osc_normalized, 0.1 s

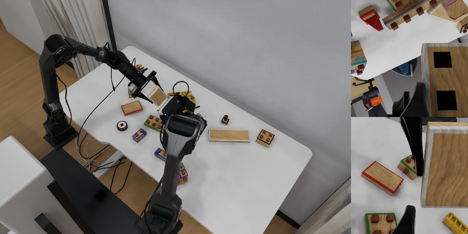R 341 5 219, 21 91 -35, 91 -5 42, 75. L 351 73 218, 21 -78 -59, 91 -6 41, 63. Camera -242 -561 1182, 46 40 -79, 66 -75 0

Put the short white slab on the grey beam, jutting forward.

[0.003, 0.000, 0.000, 0.000, 0.000, 0.000, -0.52, 0.001, -0.001, -0.002, 0.000, 0.000, 0.000, 0.56]
